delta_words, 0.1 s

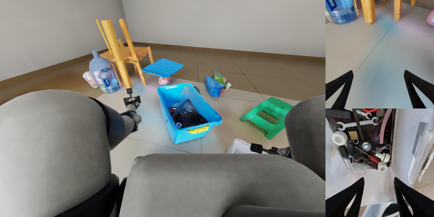R 577 565 127, 23 97 -5, 64 -11 76, 52. L -283 545 657, -24 47 85, 96 0 27, 89. Base. Camera 751, -1 71 70, 100 1 0

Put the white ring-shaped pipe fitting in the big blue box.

R right 16 down 14 near 18 tipnear 2 ccw 2 tipright 3 open 1 L right 0 B500500500
